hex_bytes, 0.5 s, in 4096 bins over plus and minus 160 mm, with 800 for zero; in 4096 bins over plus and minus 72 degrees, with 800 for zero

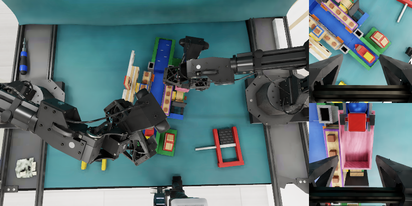R 107 683 219, 4 99 16, 99 -1 -17, 62. L -27 521 46, 40 88 24, 53 -1 -85, 60. Camera 800, 0 98 21, 100 0 0

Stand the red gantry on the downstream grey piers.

7FE8087AD800800800073800800800800800800070
